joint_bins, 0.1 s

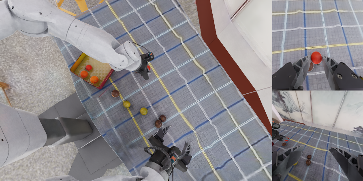R joints -91 -82 117 -119 -25 52 61, 465 -296 246, 80 24 -56, 28 -96 0, 79. L joints 24 -72 5 -66 -120 26 48, 546 24 68, 41 -9 -91, -12 -99 4, 27. Camera 360 -189 878, 10 17 -98, 86 -51 0

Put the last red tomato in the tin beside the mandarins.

128 128 128 128 128 128 128 255 128 128 128 128 128 128 128 80
